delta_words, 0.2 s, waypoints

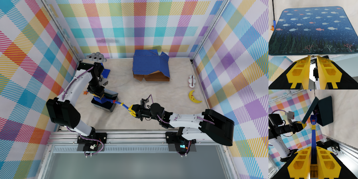R -37 692 257, -94 18 28, 8 93 -35, 11. L -253 679 354, -6 99 -12, 92 1 -38, 16. Camera 850, -1 86 51, 100 2 0

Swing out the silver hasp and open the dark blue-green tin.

R down 2 away 1 tipnear 5 tipleft 3 close 11 L right 0 tipaway 0 close 4
